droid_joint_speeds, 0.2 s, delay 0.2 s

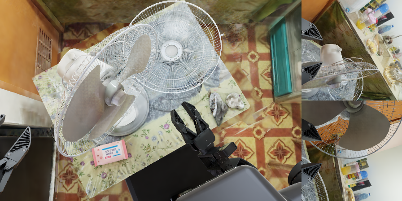R joints 39 -20 32 -111 -8 -37 -17, 297 -72 237, 96 26 9, 27 -91 -30, 46. L joints 44 79 107 -138 80 77 -42, 344 300 589, 65 -47 -60, -72 -63 -28, 46. Camera 231 61 1047, 15 -6 -99, -35 -94 0

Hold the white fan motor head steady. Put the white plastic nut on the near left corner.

[-0.68, 0.50, 0.37, 0.71, 0.33, -0.63, -0.15, 0.57, 0.00, 0.75, -0.07, 0.29, 0.78, -0.09, 0.97, 0.58]
